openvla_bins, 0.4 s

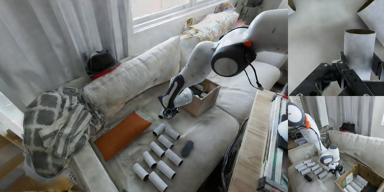R 216 134 1086, 4 70 71, -33 -67 67, 43. Camera 1071, -6 -71 -70

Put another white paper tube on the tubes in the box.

137 52 80 125 120 117 11
